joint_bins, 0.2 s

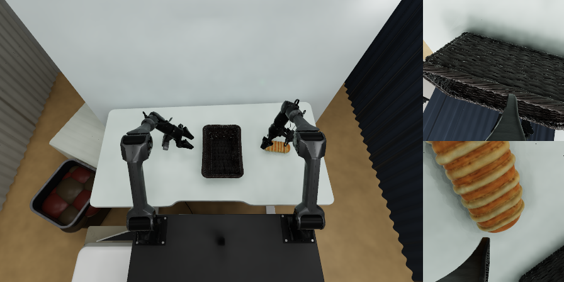R joints -2 142 -105 19 70 111, 422 -236 84, -19 33 -92, -81 48 34, 99. L joints 0 137 -92 -48 71 -74, 403 151 115, -17 -70 -69, 96 4 -28, 60. Camera -145 36 1144, 47 1 -88, -1 -100 -1

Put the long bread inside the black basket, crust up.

131 122 139 111 115 117 255 125 124 127 139 128 147 153
